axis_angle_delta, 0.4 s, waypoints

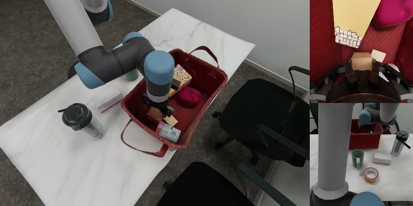R 616 -39 53, -1 0 -100, 98 19 -1, 57. Camera 770 -222 603, -31 33 -89, 74 67 -1

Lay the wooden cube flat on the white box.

position: -0.5 -0.2 6.5; rotation: -0.22 -0.95 0.23 0.4; gripper: 1.7
